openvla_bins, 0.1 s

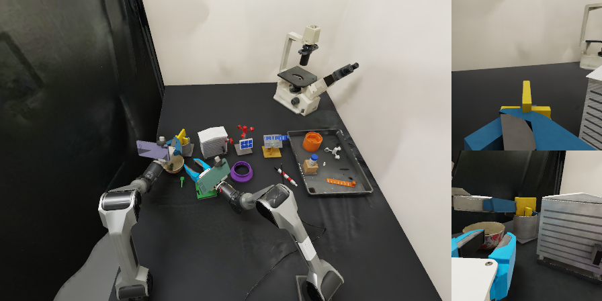R -165 65 1001, -72 -47 52, 69 -54 48, 40. L -229 -67 1031, 33 -72 61, 94 24 -24, 9. Camera 858, -1 -66 -75

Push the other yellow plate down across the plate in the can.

128 128 128 128 128 128 67 128 130 130 128 128 128 0
